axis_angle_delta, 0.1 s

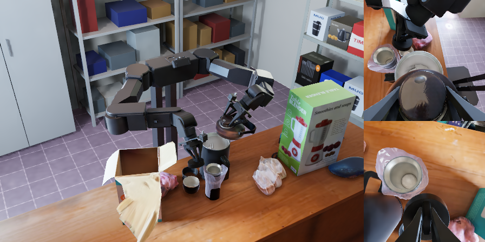R 675 -181 186, 57 3 -82, 15 -99 7, 12. L 629 -1 296, -17 -71 -68, -99 12 12, 59. Base. Camera 1730 -850 1235, -72 40 -56, 49 87 0

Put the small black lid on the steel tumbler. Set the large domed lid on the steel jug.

right position: 0.7 0.4 1.3; rotation: 0.07 -0.80 0.59 0.7; gripper: 0.0
left position: 0.0 0.0 0.0; rotation: -0.72 -0.53 -0.44 0.1; gripper: 1.8
